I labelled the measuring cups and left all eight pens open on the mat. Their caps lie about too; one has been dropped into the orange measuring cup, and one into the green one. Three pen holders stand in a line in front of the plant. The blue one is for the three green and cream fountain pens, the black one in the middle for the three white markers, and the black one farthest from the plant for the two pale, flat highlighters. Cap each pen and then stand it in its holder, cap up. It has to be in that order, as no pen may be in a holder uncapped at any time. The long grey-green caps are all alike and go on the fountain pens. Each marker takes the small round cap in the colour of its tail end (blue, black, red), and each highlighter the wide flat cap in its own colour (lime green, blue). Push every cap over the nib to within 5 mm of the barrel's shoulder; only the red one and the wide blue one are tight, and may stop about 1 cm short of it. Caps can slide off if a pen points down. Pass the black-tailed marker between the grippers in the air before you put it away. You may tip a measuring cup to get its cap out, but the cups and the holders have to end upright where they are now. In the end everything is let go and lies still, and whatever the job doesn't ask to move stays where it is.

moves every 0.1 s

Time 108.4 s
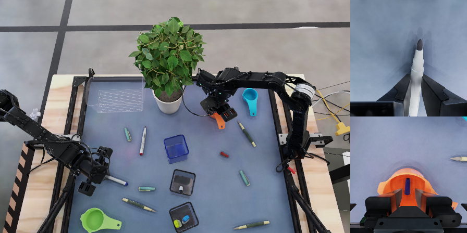C565 R547752374499600501549502413025 L434756301533594488534500594010

R500514500 L500500500500500500490
R500508500500500500475
R500504499500500500475
R500501500500500500487
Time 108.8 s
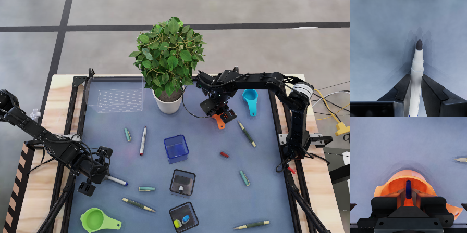C565 R547755374498600501548502413012 L434756301532594488534500594010

R501502500499500500490
R501502500499500500490
R501501500500500499490
hold
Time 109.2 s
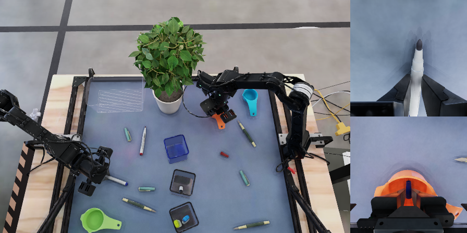C565 R547755374498600501548502412012 L434756301532594488534500594010

hold
hold
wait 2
R500496499 L500496500
R500491499 L500491500
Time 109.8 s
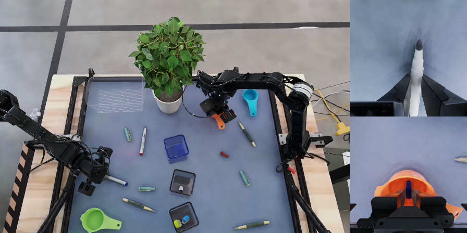C565 R547755374498600501549502413012 L434756301532594488534500594010

R500480499 L505483498496493498490
R500470499 L509478498493488497490
R496462494502494504490 L514474497487479496490
R492458489504488506490 L519471496483472494490
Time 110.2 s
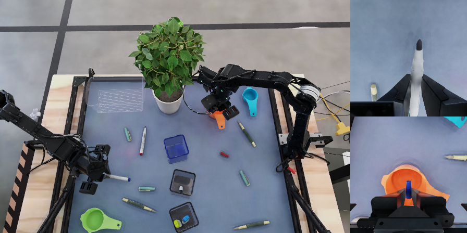C565 R547745373498600501550502413012 L437748300538592486520507598010

R485459480508478510490 L524473496477466493490
R481462472510471513490 L526475495473463493490
R476465466514464516490 L527476495470462494490
R472465462517460517490 L527475495468464494490
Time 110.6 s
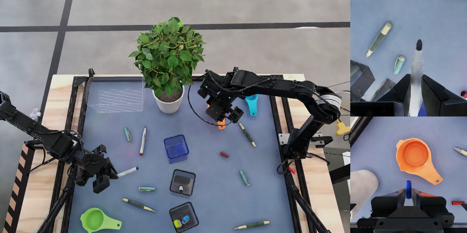C565 R538728361474596511580527446012 L448737297557579478468546583010

R471466460519460517490 L528474496466466495490
R472466461520461518490 L527476496465467496490
R473466461522462518490 L527476495463469496490
R472465460523463518490 L526476495462471496491
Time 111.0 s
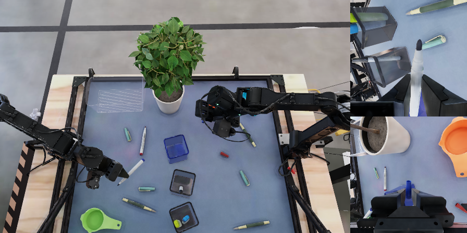C565 R526715345444582514583555506012 L460727295574562473445578530010

R472466459524465519490 L526476496460473497490
R471467458525466520490 L526476496459475497490
R471471457526468520490 L525477496458477497490
R471473456527470521490 L525476496457480496490
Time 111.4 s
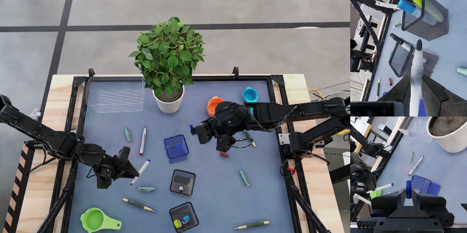C565 R514703328420560506550562560012 L470717293586542471450579464010

R471475455527473523490 L526476496455482497490
R470476454527475524490 L526476496455484497490
R470477455527477524490 L525476496454487497490
R471477455527479525490 L525475497454488496490
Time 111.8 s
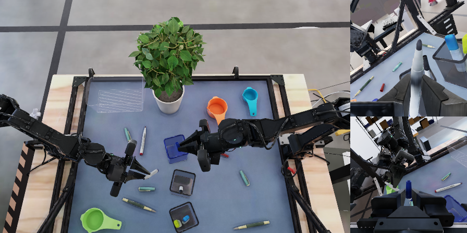C565 R502693310405530491505542590012 L481707292594520473467541415010

R473478457525482525490 L523477497458492496490
R474479459523485525490 L520479496462494496490
R480484469517490520490 L515486498473497497491
R486487476513493516490 L510490498480499497490
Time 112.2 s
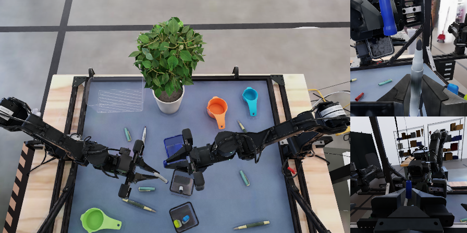C565 R493687297403507478479514597012 L488701291597503476476500403010

R492493487507497508490 L506495500490499498490
R497496494503499504490 L502497499497500499490
R499499499
hold
